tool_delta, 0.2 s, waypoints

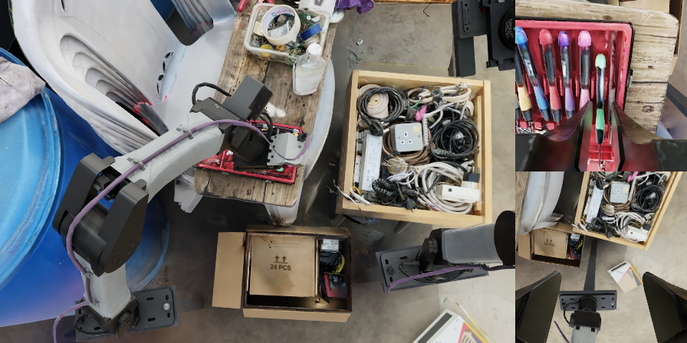R 310 562 335, -6 89 45, 99 -1 14, 87. L -41 845 269, 46 88 -8, -15 -1 -99, 20. Camera 881, -5 96 28, 100 6 0

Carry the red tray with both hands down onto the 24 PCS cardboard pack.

R499497501 L508494457506495483499
